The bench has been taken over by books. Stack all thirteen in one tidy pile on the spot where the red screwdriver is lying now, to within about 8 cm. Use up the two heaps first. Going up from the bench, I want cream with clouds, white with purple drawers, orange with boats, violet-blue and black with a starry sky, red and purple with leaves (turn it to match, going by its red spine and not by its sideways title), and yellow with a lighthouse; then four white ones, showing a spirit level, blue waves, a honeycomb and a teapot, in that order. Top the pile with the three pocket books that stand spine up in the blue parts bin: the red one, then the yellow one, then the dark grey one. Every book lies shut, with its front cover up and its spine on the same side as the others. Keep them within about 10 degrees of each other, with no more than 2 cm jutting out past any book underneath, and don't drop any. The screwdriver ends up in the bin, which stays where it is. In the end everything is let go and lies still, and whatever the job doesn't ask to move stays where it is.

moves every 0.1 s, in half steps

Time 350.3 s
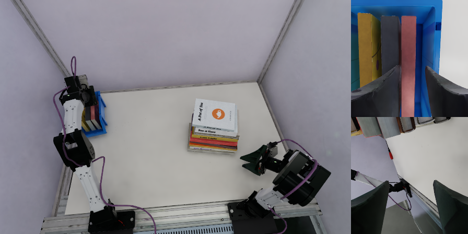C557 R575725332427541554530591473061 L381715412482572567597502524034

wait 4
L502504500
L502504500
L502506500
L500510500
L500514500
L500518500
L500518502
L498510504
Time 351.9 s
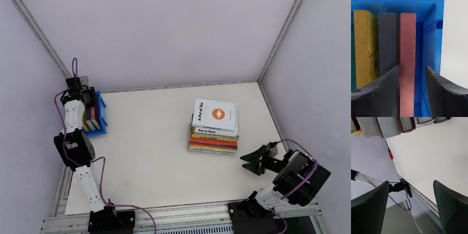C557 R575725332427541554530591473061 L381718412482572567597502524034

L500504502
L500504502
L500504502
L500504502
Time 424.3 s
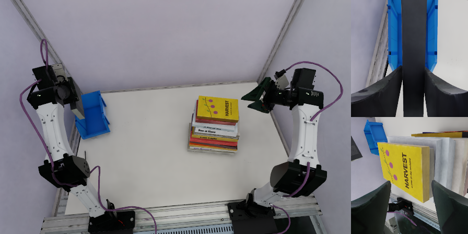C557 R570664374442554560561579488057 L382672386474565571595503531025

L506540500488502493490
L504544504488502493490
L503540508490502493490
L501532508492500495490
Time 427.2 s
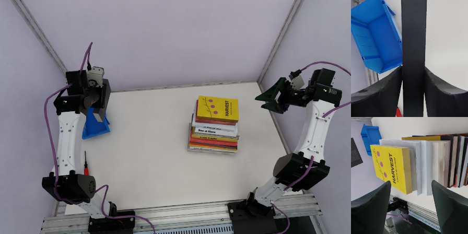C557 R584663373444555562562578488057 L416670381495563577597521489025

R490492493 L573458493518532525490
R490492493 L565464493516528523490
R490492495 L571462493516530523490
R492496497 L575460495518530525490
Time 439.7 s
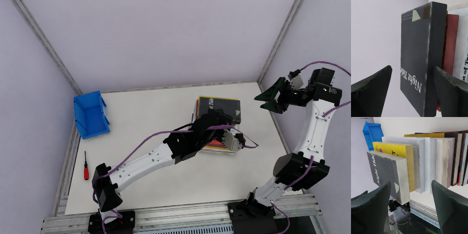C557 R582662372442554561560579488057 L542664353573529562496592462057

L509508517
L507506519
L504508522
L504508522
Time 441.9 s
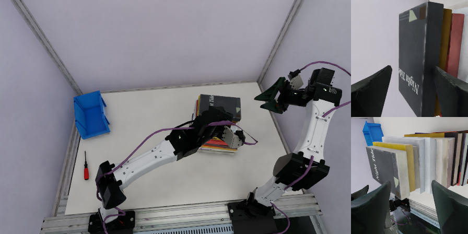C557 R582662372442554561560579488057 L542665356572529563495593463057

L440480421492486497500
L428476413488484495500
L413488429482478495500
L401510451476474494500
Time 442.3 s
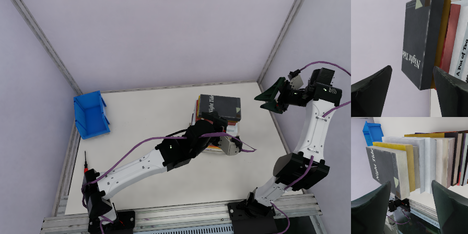C557 R582662372442554561560579488057 L534659347568526568503592462057

L396538466472470498500
L393558478470468500500
L393560488470468500500
L398558493472468498500
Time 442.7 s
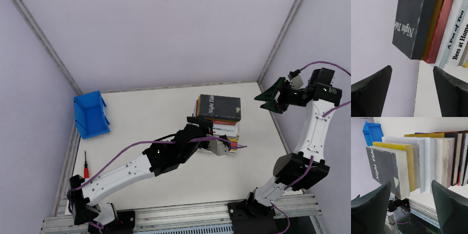C557 R582662372442554561560579488057 L521662345559531574512588454057

L396558500472466496500
L397558505472466494500
L404560503472468496500
L403562505474468494500
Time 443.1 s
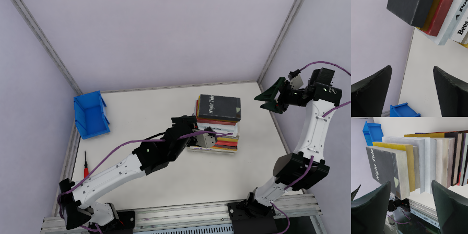C557 R582662372442554561560579488057 L507667348548535580525582449057

L405566507474468494500
L409566505474470494500
L409566507475468492500
L411566508475468490500
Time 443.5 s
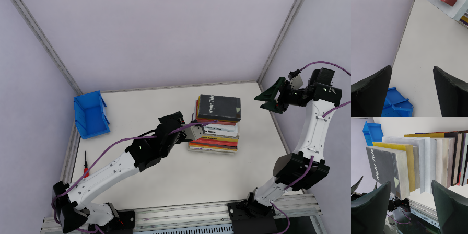C557 R582662372442554561560579488057 L495673353537540584538576447057

L415566506476470492500
L417568508477470490500
L417568508477470490500
L423568504477472490500
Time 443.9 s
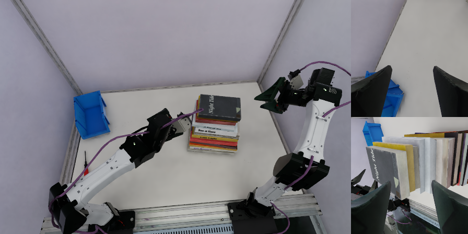C557 R582662372442554561560579488057 L482680359524544586550570450057

L425568507479472488500
L429568507479472486500
L433566505479474484500
L435564509481472483500
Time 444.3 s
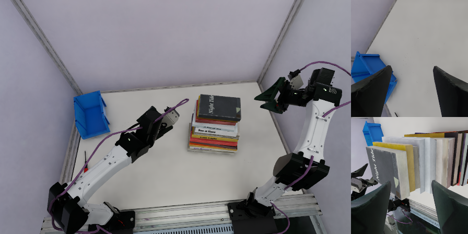C557 R582662372442554561560579488057 L470687363512549586562564455057

L439568512483472481500
L447570512483474483500
L447574514483474483500
L449578518481472481500
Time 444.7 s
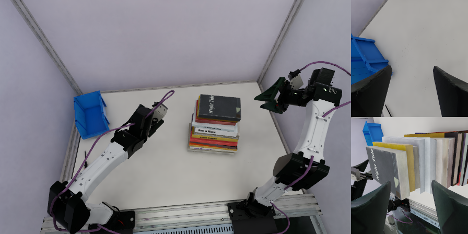C557 R582662372442554561560579488057 L459692368502551586574557465057

L453582517481474483500
L451584516481472481495
L451586516483472481495
L453580513483474481500
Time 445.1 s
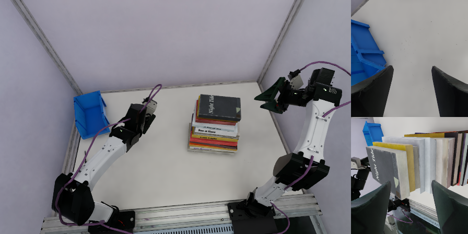C557 R582662372442554561560579488057 L449700374492555583583550475052

L451582514485472481500
L453584515485472479500
L457580513485474481500
L455584511485472479500
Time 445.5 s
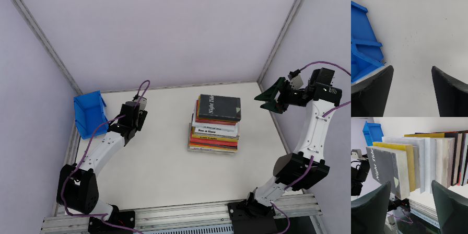C557 R582662372442554561560579488057 L440709379483559579590542488052

L453584513487470479500
L459576511489472479500
L455576513489470479500
L455574513492470477500
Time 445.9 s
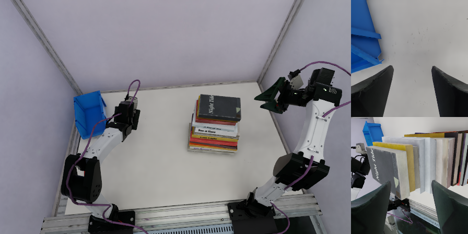C557 R582662372442554561560579488057 L430719383475563573594535502052

L461566513491472479500
L457562513496470478500
L457558515498470478500
L461552515500470478500
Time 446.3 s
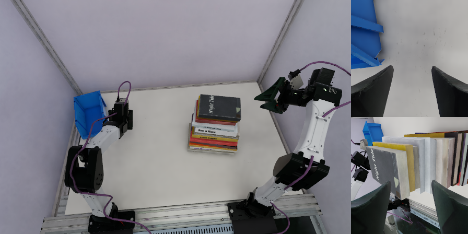C557 R582662372442554561560579488057 L421729385468567567594528517052

L457550507499472480500
L462548501499474480500
L478534494499482484500
L485526489497490488500
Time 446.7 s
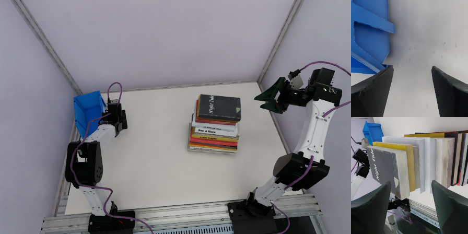C557 R582662372442554561560579488057 L412734387463568563593522530052

L491522483497498492500
L487522479494502494500
L486524475494502494500
L490528471490502495500
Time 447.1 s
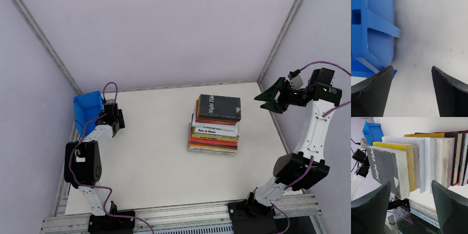C557 R582662372442554561560579488057 L409734387463567564593519533052

L492526467490504497500
L496522470490506497500
L496522468490506497500
L492518467490506497500
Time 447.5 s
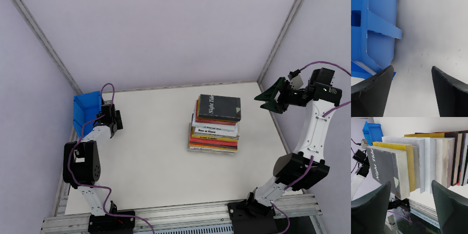C557 R582662372442554561560579488057 L406735387464568564593519532052

L492516467490504497500
L494514468490506497500
L498512468492504497500
L504512470492506497500
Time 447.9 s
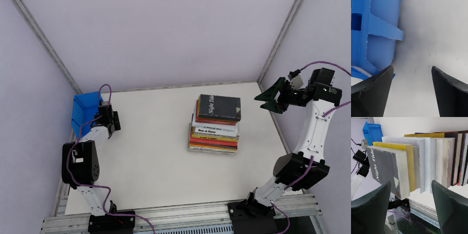C557 R582662372442554561560579488057 L403737386464568563593519532052

L510508473492506497500
L512506475494506498500
L512504477494504498500
L512504477494504498500
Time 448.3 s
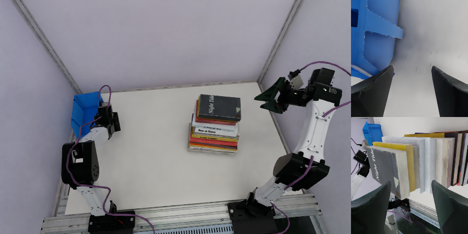C557 R582662372442554561560579488057 L403737385464569563593520531052

L512502479494504498500
L509502483
L507504486
L505508490
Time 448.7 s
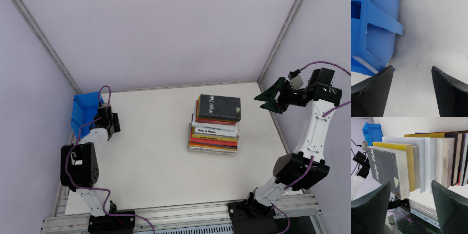C557 R582662372442554561560579488057 L404736383465570563593519530052

L503508492
L502506496
L500504498
hold
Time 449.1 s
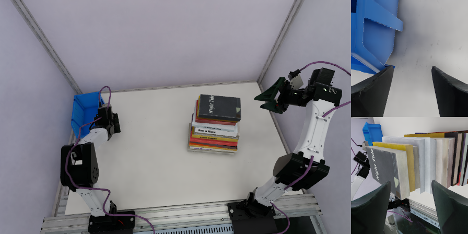C557 R582662372442554561560579488057 L404737382465571562593520530052

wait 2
L511494481
L523486460500500498500
L517474435500500494500
L511458429503500492500
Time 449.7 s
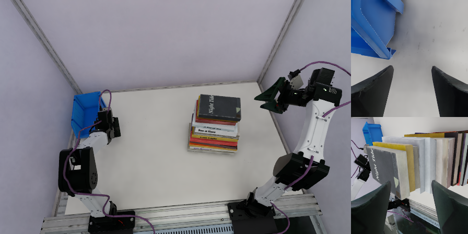C557 R582662372442554561560579488057 L406736374466572560594520529052

L501456432503498490500
L487468429499498488500
L473480424495498488500
L466490417493498487500
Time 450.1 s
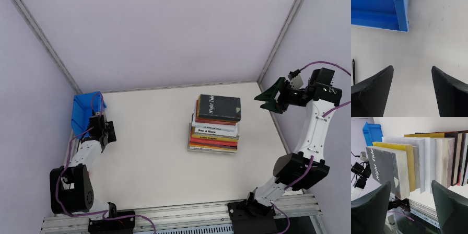C557 R582662372442554561560579488057 L403729364468572561594515531052

L464490417491502487500
L466490419493504487500
L465490423493506487500
L466498419491508487500
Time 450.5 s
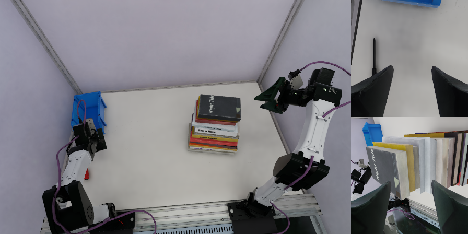C557 R582662372442554561560579488057 L395726351470575559594511533052

L468502419489510485500
L468506421489510485500
L472516422489510485500
L479522428491512485500
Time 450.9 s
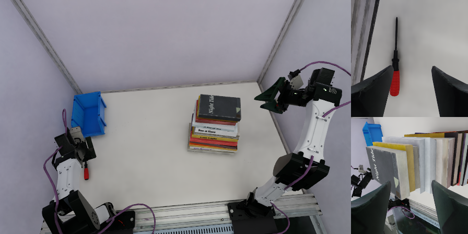C557 R582662372442554561560579488057 L387725338474578557594507534052

L487524437491512487500
L492520451495512488500
L500514470497512492500
L503518480499510492500
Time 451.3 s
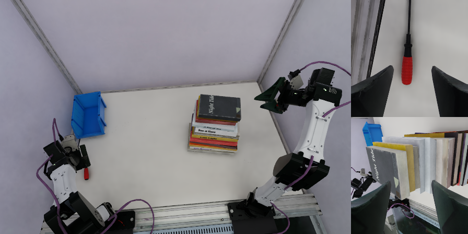C557 R582662372442554561560579488057 L383727330477581554594505533052

L505520486498510494500
L503522488498508494500
L499522490500506494500
L496520494500504494500
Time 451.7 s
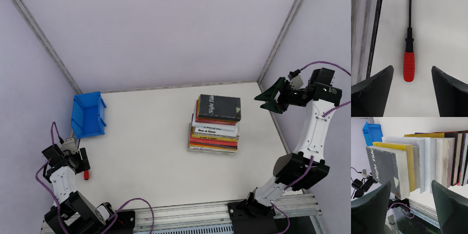C557 R582662372442554561560579488057 L383730327480582554595504531052

L496520496500504496500
L496518498502504496500
L496520500502504496500
L496516504502504496500
